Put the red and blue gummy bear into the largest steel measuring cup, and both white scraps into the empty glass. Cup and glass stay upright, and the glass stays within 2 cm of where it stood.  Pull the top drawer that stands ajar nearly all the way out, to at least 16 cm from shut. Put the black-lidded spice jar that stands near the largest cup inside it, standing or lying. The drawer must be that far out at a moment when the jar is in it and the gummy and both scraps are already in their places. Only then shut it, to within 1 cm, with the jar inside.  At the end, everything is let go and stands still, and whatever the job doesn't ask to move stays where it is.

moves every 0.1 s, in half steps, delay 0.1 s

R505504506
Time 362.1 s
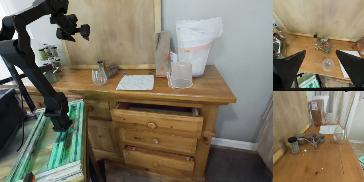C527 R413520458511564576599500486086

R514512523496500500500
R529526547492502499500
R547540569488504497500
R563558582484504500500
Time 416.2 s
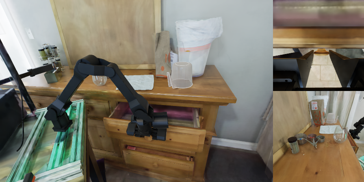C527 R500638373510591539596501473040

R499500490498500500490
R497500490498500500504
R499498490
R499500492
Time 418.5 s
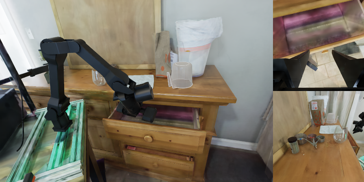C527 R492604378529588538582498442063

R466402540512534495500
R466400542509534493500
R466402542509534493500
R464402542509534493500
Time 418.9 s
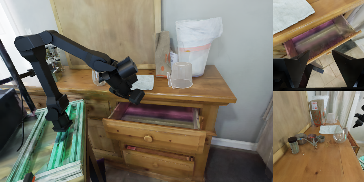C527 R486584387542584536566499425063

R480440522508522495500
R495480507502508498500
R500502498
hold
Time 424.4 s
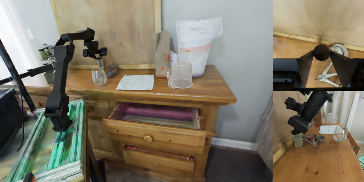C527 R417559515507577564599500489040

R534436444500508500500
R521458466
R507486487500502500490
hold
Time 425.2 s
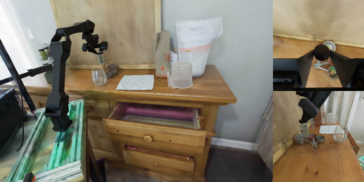C527 R421551508509577564599500485040

R537504486500504500490
R577504466498508498504
R613506444496510496500
R640508419494514497500
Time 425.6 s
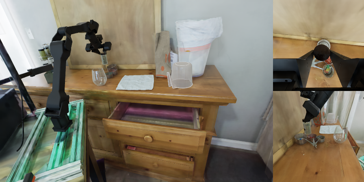C527 R435552502513578562598499481040

R654514395494516497490
R659516371494518497490
R655520347494520497504
R643522328492520497500
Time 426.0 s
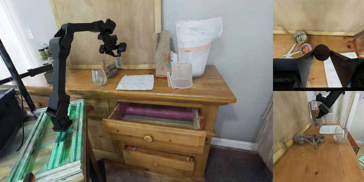C527 R466555477522580556595496468040

R625524314494522499500
R602526306496522498490
R578528307496520498490
R553530315498520498504
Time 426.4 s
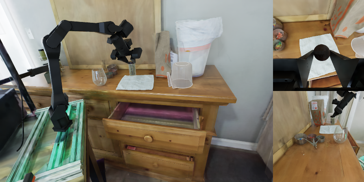C527 R488560438531582549589494455040

R530528330498518498500
R512526348500518500500
R501524373500516500490
R495520398500512498490
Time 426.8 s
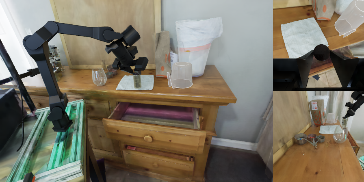C527 R492565408537582545583493444040

R493514428500508498504
R494508458
R496504484
R500500498500500498490
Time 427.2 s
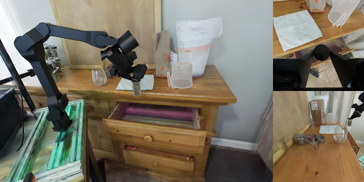C527 R491568398539581543580493441040

hold
R500498500500502500504
hold
hold
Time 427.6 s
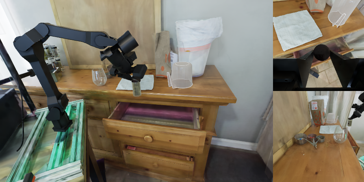C527 R491568398539581543580492441040

R500500502500500500490
hold
R504508502500498500504
R514536503498496500500
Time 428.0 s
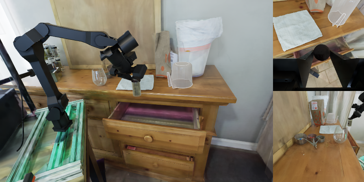C527 R491568398540581543580492441040

R525572505496492500500
R531606509494488501490
R529630511494484501490
R519644512494482501504
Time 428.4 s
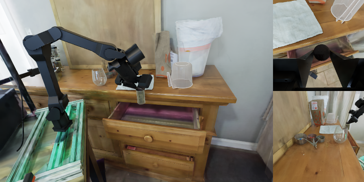C527 R497587399536583543584491447040

R503652510492482503500
R491648507492482503500
R478636504494482503490
R472614501496484500490
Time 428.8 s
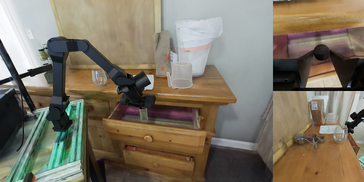C527 R495616400529585543591490459040

R474584501498488500504
R482550502498494500500
R492520501
R496506500500498500490
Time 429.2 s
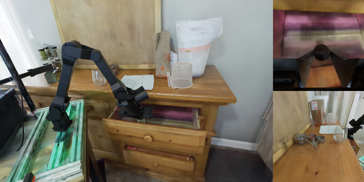C527 R492627401527586544593489464040

hold
R500500500500500500504
hold
R500504500
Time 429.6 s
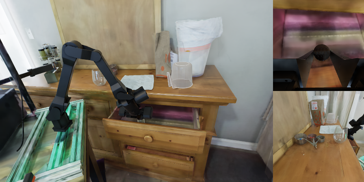C527 R492627400527586544593489465040

R500508500500500500490
R500510500
R498510500500500502504
R498508500
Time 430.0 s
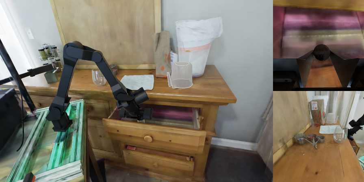C527 R491629400527586544593489465040

R500508500
R500508500500500500490
R500508500
R500510500500500500504
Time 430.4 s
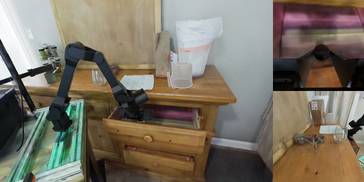C527 R491630400527586544593489465040

R500508500
R498508500
R498512498498500500490
R500500500500500500490
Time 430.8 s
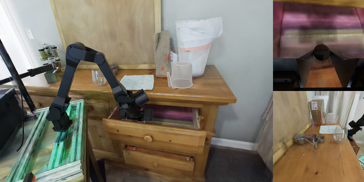C527 R492631401528585545593488465040

R500500500500500500504
R498502498
hold
R498504498500500502490
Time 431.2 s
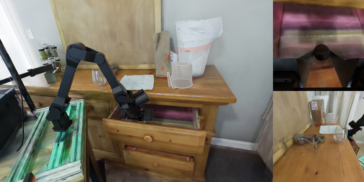C527 R492631401528585545593488465040

R498504498500500500514
R498502498498500500514
R498502500498500502511
hold
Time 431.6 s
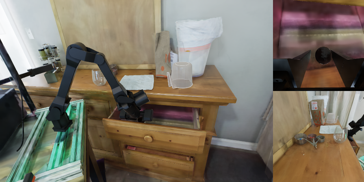C527 R492631400527586544593488464053

hold
hold
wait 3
R497458490500504500500
R494416481500508498500
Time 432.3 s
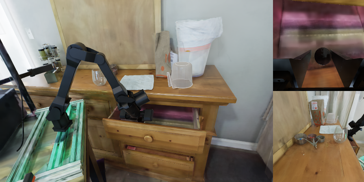C527 R492629400528586544593488464053

R495408456496508498500
R498420438492504499500
R502434419488498499500
R503440413486496499500
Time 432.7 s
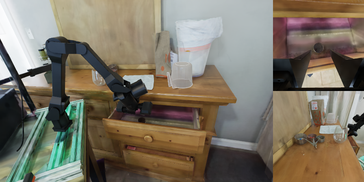C527 R492612389529587539591487462053

R502444407486496499500
R501444409484496500500
R500466446490496501500
R500488482
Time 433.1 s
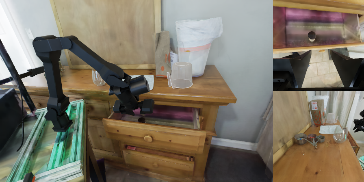C527 R492602373528590532593483467053

hold
hold
hold
R505514493
R518552476496502498500
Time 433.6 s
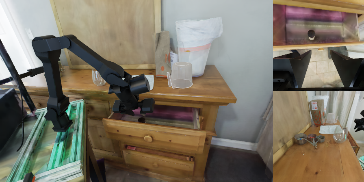C527 R492603373528590532593484467053

R529596455492502497500
R528630441490500497500
R516638438490500499500
R503622449490500501500
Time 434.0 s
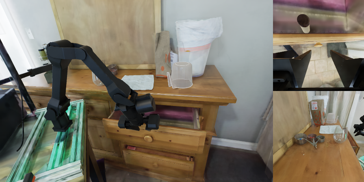C527 R497626363529592527592480467053

R498580466494500499500
R499534486
R500508498
hold
